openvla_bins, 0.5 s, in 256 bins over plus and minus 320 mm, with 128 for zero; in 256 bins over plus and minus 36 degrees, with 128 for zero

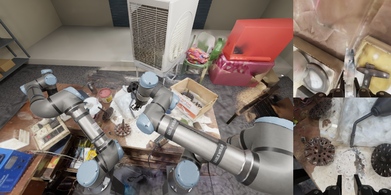R -51 65 799, -20 46 86, 74 -50 45, 21. L -825 72 1140, -3 92 40, 38 -36 85, 16. Camera 955, -1 -65 -76

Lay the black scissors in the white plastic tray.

128 128 128 128 128 128 61 132 133 141 180 156 98 0
